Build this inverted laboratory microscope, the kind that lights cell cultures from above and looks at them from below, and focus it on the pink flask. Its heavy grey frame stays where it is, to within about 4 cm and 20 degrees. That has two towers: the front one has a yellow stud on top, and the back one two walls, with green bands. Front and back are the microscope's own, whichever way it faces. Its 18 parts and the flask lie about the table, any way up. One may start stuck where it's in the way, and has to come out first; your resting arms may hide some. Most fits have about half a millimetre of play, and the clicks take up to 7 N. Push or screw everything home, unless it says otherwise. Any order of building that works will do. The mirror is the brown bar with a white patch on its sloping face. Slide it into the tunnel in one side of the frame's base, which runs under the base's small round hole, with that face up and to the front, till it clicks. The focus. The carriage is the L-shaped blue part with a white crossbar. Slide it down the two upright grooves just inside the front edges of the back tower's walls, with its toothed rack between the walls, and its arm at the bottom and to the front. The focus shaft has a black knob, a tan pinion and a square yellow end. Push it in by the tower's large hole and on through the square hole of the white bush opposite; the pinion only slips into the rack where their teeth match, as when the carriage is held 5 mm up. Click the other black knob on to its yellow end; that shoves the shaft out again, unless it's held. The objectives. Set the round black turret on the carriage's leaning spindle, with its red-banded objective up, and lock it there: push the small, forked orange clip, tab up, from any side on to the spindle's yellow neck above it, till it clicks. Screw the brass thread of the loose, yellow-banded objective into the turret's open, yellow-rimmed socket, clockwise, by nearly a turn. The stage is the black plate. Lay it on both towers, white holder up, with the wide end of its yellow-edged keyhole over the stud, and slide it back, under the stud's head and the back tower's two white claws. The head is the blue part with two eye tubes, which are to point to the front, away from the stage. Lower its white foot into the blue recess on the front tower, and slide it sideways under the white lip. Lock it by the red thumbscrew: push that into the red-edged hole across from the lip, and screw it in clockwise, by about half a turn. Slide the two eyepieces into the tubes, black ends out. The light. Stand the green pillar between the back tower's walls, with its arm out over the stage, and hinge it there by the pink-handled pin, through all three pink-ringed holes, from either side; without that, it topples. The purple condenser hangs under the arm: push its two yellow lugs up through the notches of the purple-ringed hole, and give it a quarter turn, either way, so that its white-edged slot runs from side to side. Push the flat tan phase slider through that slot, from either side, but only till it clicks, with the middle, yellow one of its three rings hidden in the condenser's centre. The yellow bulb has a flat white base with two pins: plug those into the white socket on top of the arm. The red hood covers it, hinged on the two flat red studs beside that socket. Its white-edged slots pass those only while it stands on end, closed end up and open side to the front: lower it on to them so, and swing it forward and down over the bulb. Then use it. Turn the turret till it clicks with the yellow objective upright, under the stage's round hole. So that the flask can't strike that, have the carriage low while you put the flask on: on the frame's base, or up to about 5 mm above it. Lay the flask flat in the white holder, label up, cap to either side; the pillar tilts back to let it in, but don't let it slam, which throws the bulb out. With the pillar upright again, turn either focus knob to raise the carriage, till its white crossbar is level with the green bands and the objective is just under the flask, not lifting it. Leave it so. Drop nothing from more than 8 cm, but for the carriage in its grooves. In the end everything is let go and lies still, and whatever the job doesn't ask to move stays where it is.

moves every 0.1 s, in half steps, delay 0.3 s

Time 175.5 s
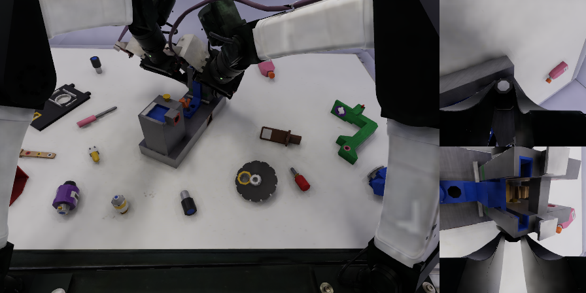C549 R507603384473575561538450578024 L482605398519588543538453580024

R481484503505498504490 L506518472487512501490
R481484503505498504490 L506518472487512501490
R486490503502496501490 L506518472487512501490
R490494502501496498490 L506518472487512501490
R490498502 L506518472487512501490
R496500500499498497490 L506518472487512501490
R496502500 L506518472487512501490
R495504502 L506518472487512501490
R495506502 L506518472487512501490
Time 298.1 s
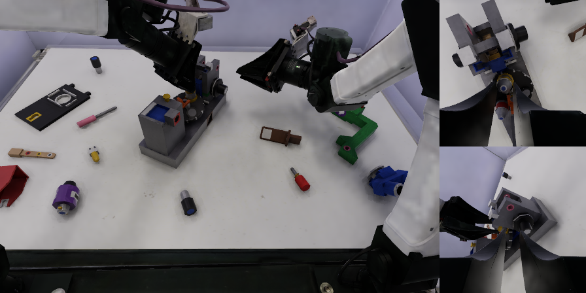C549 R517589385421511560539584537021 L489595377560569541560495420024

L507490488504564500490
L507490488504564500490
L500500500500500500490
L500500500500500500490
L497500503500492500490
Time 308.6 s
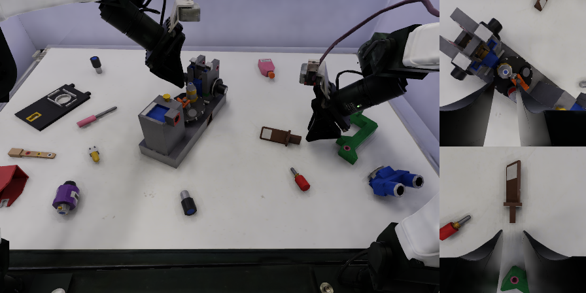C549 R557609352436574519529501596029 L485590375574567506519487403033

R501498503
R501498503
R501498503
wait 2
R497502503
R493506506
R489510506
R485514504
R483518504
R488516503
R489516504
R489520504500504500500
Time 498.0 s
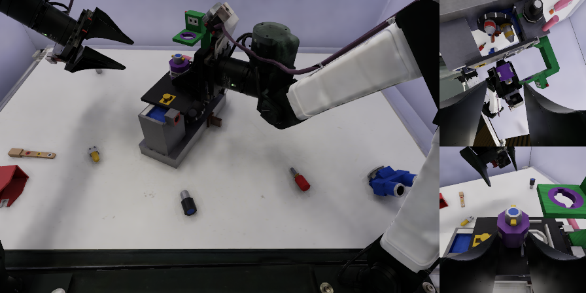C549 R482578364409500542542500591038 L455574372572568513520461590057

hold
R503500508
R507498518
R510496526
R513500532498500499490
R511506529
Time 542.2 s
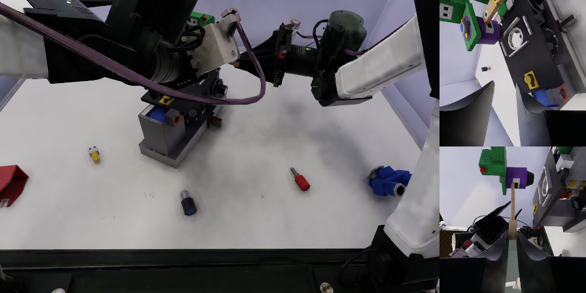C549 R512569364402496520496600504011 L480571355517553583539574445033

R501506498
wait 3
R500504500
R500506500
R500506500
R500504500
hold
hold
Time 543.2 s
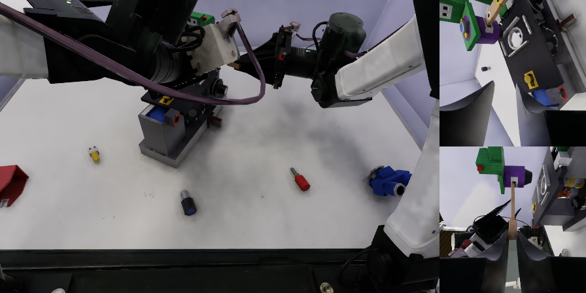C549 R512570364402496520497600502011 L480571355517553583538574445033

hold
R497502503
R494502504
R491502505
R491498505
R491496507
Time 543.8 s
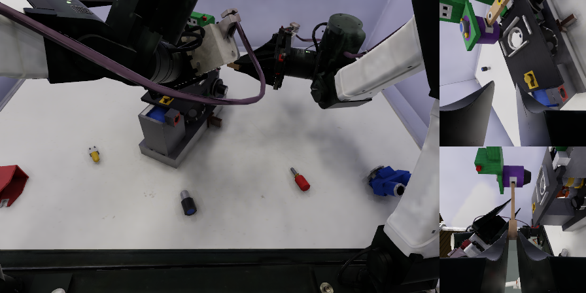C549 R512571364402496520497600502011 L480571355517553583538574445033

R490494509
R484494511
R480494515
R478492516
R500500500500500500490
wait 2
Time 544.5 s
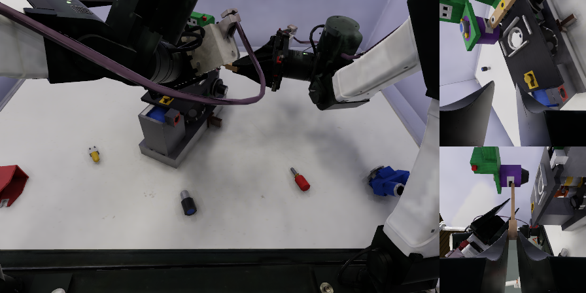C549 R511572364402496519497600502011 L480571355517553583538574445033

hold
R499498502
R500494504502500501490
R499492506
R499490506
R499490506
R499490506
R499490506
R499490506
R499490506
R499492506
R499492506
R499492506
R499492506
R499492506
R499494506
R499496506
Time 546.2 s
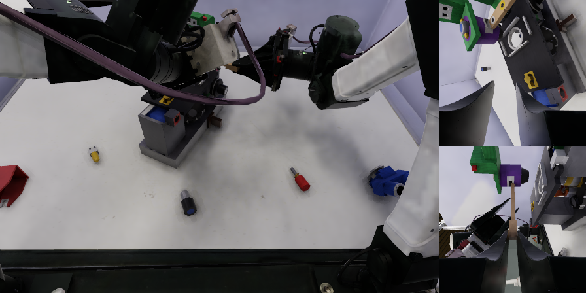C549 R511572364402496518497600502011 L480571355517553583538574445033

R500496504
R500496504
R503496503
R509496504504502500490
R514498504
R516498503
R514500502
R512500498
R509500499
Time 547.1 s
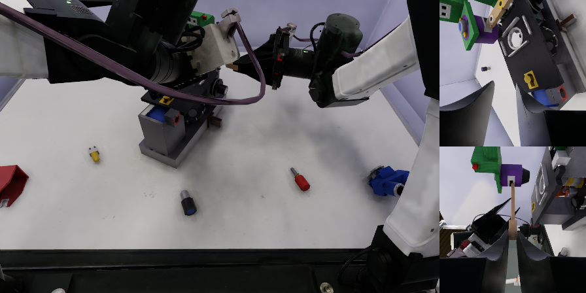C549 R511571364402496518497600502011 L480571355517553583538574445033

R508502497
R506504496
R505504498
R505504498
R505504498
R506504496
R506504496
R504504495
R504504495
R504504495
R504504495
R504504495
R504504495
R502504494
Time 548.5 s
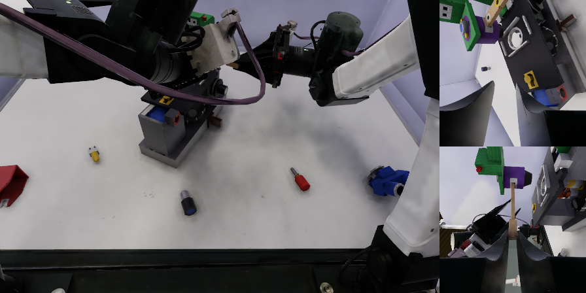C549 R511570364402496518496600503011 L480571355517553583538574445033

R501504494
R500504496
R500502496
hold
hold
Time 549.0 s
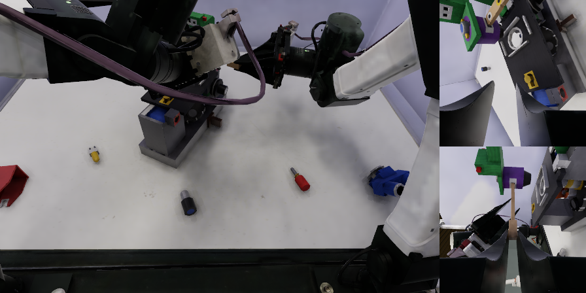C549 R512571364402496518497600504011 L480571355517553583538574445033

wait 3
R499496502
R499494502
R499494502
R499494502
R499494502
R499494502
R499494502
R499494502
R499494502
R499494502
R499494502
R499496502
R499496502
hold
hold
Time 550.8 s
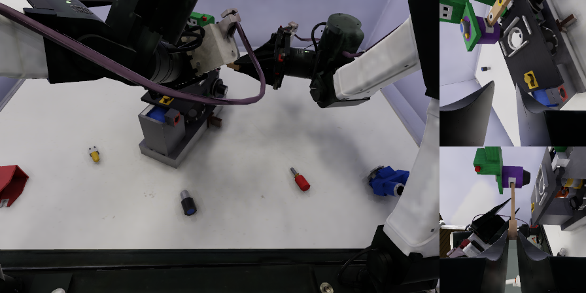C549 R512571364402496518497600503011 L480571355517553583538574445033

hold
hold
hold
hold
hold
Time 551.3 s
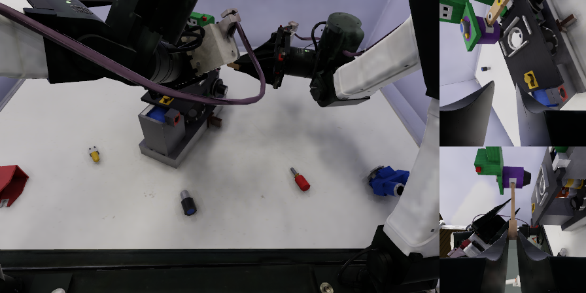C549 R512571364402496518497600503011 L480571355517553583538574445033

hold
R497500501
R494500499
R491500501
R488500502
R489500504
R486502507
R484502506
R482502507
R479504508
R478504510
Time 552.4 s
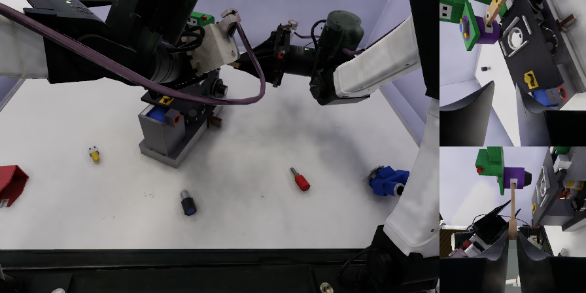C549 R512570365402496518497600503011 L480571355517553583538574445033

R477504512
R478504510
R500500500500500500490
R500500500
hold
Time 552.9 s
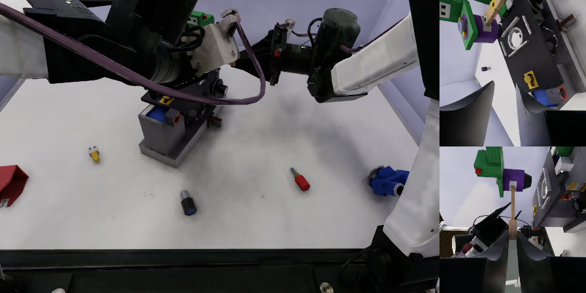C549 R510570366402497518497600502011 L480571355517553583538574445033

hold
R494504499
R488506502500502500490
R485506504
R481506505501504498490
R481506505
R479504508
R480502511499504497490
R481502509
R478502510
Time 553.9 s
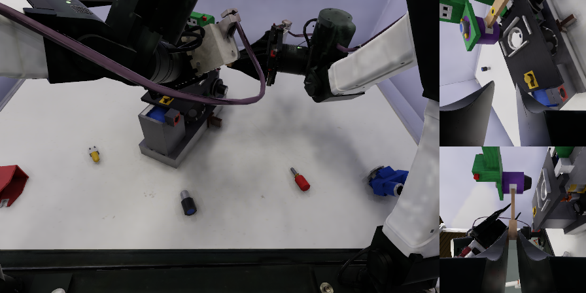C549 R508570366402498519498600501011 L480571355517553583538574445033

R500500500500500500490
hold
hold
hold
R496500500
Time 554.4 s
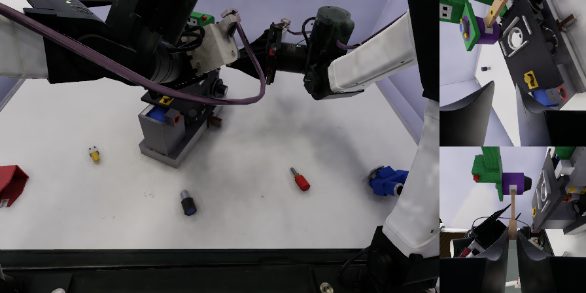C549 R508570366402498518499600501011 L480571355517553583538574445033

R494500499500504500490
R491500501500506500490
R491500501501508503490
R486502503501510503490
R484504502501510503490
R481504503501508503490
R479506504499506502490
R478506506
R477506508
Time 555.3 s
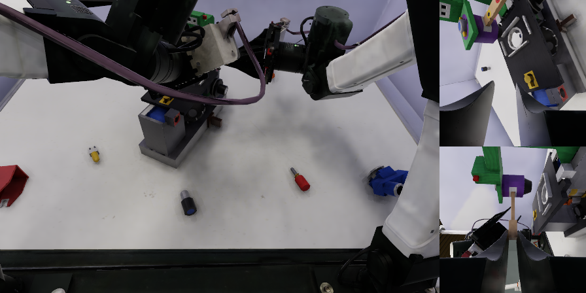C549 R506570367402498520498600501011 L480571355517553583538574445033

R475506509
R474506510
R473504512
R472504514
R477506512
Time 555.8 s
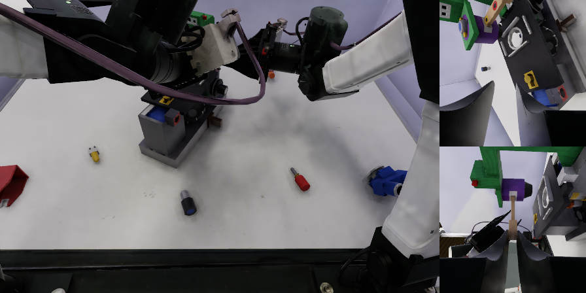C549 R504570367403498523498600501011 L480571355517553583538574445033

R483506508
R487506505
R487506505
R487506505
R487506505
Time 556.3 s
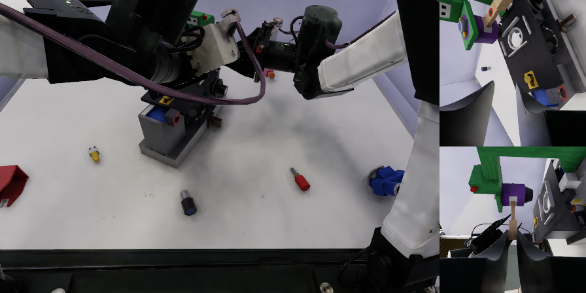C549 R502570368403498523498600501011 L480571355517553583538574445033

R489506504
R495506502
hold
hold
hold
hold
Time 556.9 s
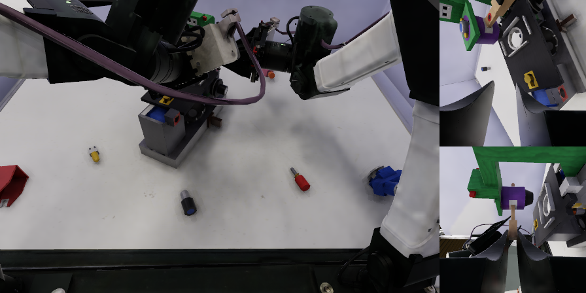C549 R500570369403497523498600502011 L480571355517553583538574445033

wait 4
R500502500
R497502503
R494504504
R491504505
R494502504
R495502502
hold
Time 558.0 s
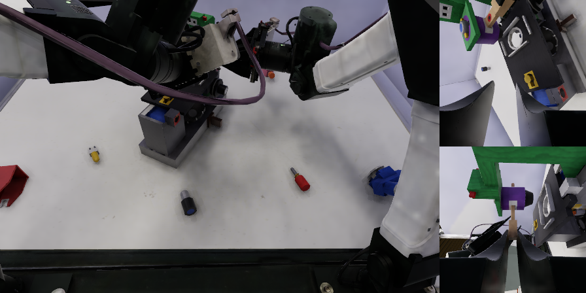C549 R500570369403497522498600502011 L480571355517553583538574445033

hold
hold
hold
hold
hold
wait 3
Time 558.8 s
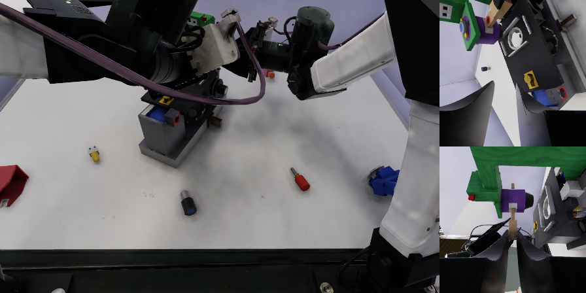C549 R499570370403497523497600502011 L480571355517553583538574445033

L504490485496492494466
L509478469493482491466
R502502501500498500521 L507472459486470481478
R502502501500498500521 L504460456485462474500
R502502501500498500520 L494476465481456472500
L480502470476452474500
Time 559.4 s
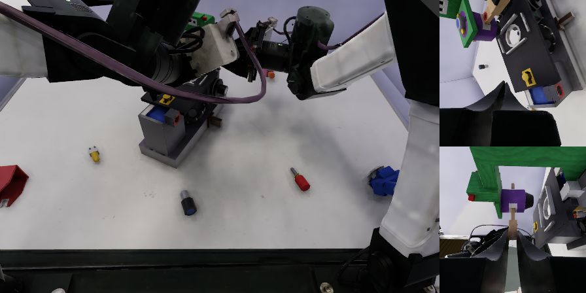C549 R499570370403497523497600502012 L481570352515555582543571444000

R522502494 L475520476473452477500
R542502490 L475526478472452475500
R556504485 L474524484474452474500
R565504480 L472522488475452472500
R550500480 L475524493473452471500
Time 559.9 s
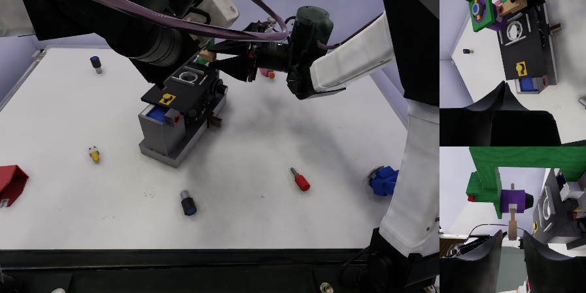C549 R499570369402497521497600502032 L480565347508562578568554450000

R529488478 L477526492471454470500
R511480479508498501500 L481528494471454470500
R507478479508498501500 L482528492471456470500
R506480481508500501500 L483528493473456471500
R506480481508500501500 L484528491473456471500
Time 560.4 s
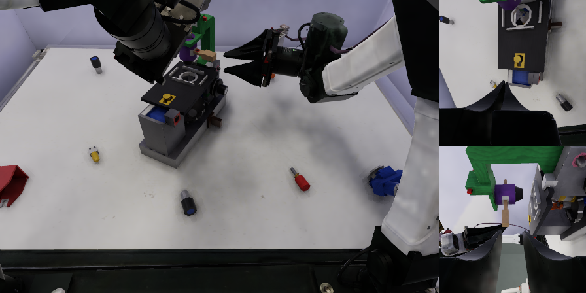C549 R507573370403499523498600498032 L475567346500570572587536465000

R504482485506500501500 L485526494473454471500
R504488491 L487524494473454471500
R503498497 L487524494472454473500
R502506501 L487524494472454473500
R501508503 L487524494472454475500
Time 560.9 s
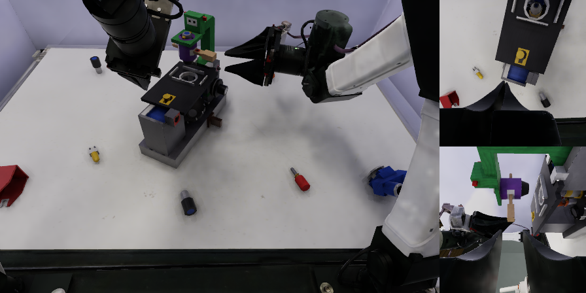C549 R507570367402497522498600501032 L471571346497579562598515486000

R501506503 L487522494474454476500
R501506503 L488520493474452476500
R501506503 L488520493474452476500
R501506503 L488516493474452476500
R501506503 L488516493474452476500
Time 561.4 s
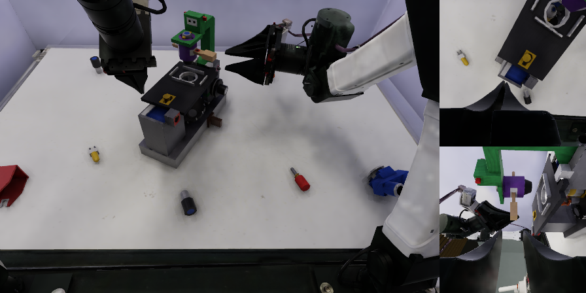C549 R507570367402497521498600502032 L468574347496586550599497512000

R501506503 L488516493473452477500
R501504503 L490514493473452477500
R501504503 L492514494472452479500
R501504503 L490514493474452480500
R499504502 L491512492473454482500
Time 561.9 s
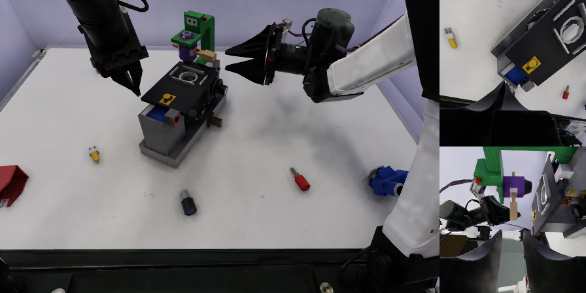C549 R507570367402497521498600502032 L465575347498592539590485541000

R499504502 L491512492473454482500
R499504502 L490512493473454482500
R499504502 L490512493472454484500
R500504500 L490512493472454484500
L492512494472454484500
